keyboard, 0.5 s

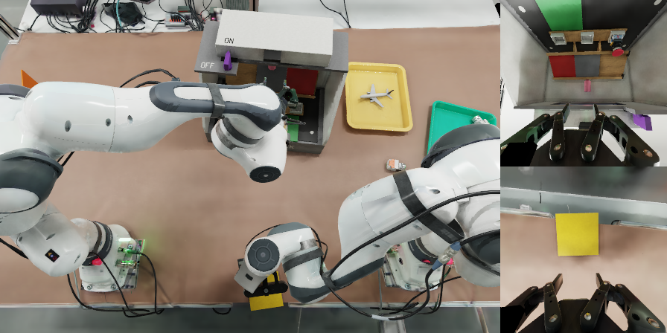R 20 985 25, -1 100 0, -99 -1 -14, 70. L 64 692 521, 12 34 93, -99 -1 14, 51. Camera 1042, -1 94 35, 100 1 0

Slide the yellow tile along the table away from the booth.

R> x1 L> a9 f33 w29 i6 l1
